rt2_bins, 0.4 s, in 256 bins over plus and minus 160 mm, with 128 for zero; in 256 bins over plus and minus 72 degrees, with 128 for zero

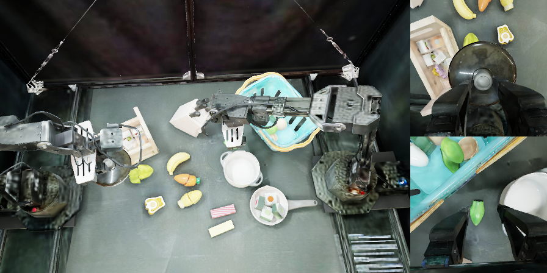R 147 -145 82, -3 -41 -91, -100 7 1, 40. L 33 238 207, 5 -30 -95, -99 -14 -1, 26. Camera -252 -10 973, 42 -2 -91, -5 -100 0

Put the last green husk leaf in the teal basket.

0 128 130 131 129 128 128 76 128 128 128 128 128 128 163
